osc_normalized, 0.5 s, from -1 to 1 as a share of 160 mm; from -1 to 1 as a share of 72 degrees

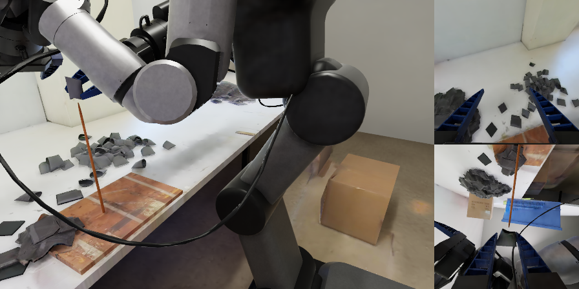R 225 311 264, 12 92 -37, -98 7 -16, 40. L 441 311 264, 79 -23 -57, -30 -95 -3, 102. Camera -209 598 352, 44 -81 -39, -88 -48 0

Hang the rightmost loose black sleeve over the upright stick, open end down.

[-0.001, 0.000, -0.068, 0.001, -0.001, 0.001, 1.00, 0.000, 0.000, 0.000, 0.000, 0.000, 0.000, -1.00]
